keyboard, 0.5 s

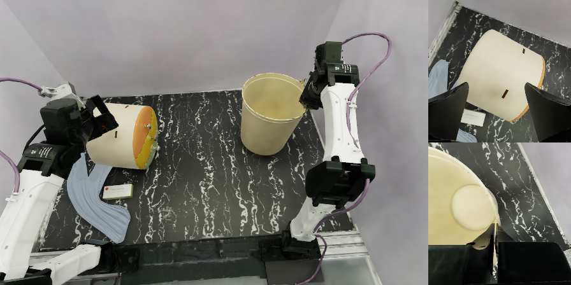R 314 599 518, 23 82 53, 89 6 -46, 4. L -360 562 419, -23 45 86, 92 -19 35, 91. Camera 869, 0 85 52, 100 1 0

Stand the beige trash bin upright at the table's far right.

R> d25 f26 w30 k2 e3 x4
